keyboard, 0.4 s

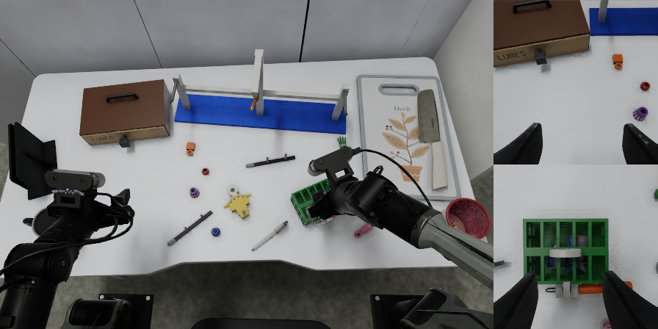R 145 719 235, -15 93 35, 92 0 40, 47. L -294 632 217, 8 70 71, 99 0 -11, 60. Camera 844, -4 92 40, 100 4 0

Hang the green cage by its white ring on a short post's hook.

R> a10 f31 w12 k1 L> s1
